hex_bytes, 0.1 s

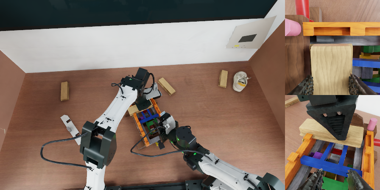R 68 707 246, -59 34 73, 78 0 63, 26. L 7 727 347, 23 96 12, 41 2 -91, 38. Camera 865, -1 88 48, 100 1 0

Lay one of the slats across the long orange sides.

800800800800800800B64807804802800800800FFF
